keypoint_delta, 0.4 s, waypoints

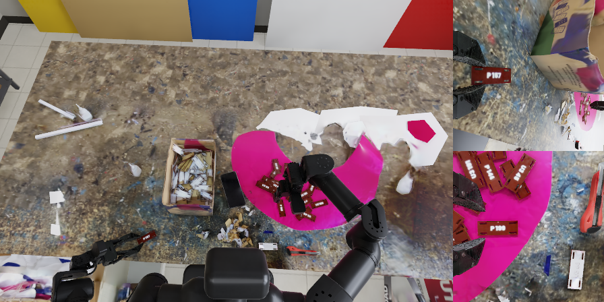R 256 1226 310, 1 99 -13, -100 0 -9, 43. L -370 1254 142, 73 55 40, 49 0 -87, 28. Camera 1280, 0 91 41, 100 0 0

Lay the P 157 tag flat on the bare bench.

R498514496505500500495500500 L500503501493502510507502486
